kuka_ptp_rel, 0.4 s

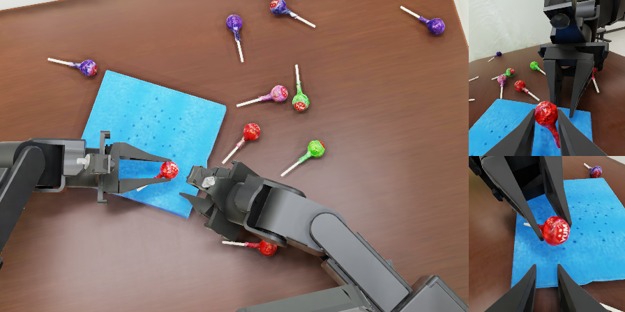R joints 4 5 30 -96 -2 24 35, 318 61 30, 49 67 -56, 81 -59 1, 23. L joints 34 -34 -59 68 -13 -56 55, 347 95 61, -22 -96 -17, -96 24 -16, 24. Camera 107 43 1055, 23 -5 -97, -22 -98 0

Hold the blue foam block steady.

R: PTP_REL {A1 0.00, A2 0.00, A3 0.00, A4 -0.02, A5 -0.05, A6 0.10, A7 0.02}
R: GRIP(23.8)
L: PTP_REL {A1 5.16, A2 -0.79, A3 1.34, A4 -0.61, A5 4.01, A6 -11.41, A7 -20.73}
L: GRIP(0.0)
